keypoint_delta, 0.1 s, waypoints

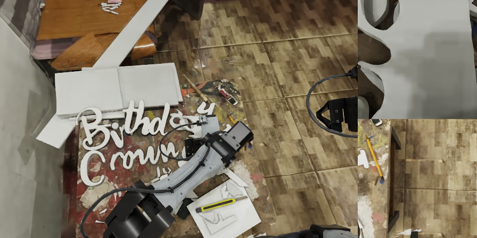R 368 488 253, -10 88 47, 98 1 17, 98. L 80 763 275, -17 85 50, 98 9 18, 96. Camera 800, 0 90 43, 100 0 0

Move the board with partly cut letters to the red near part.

R500500500 L498496497509497504500502501
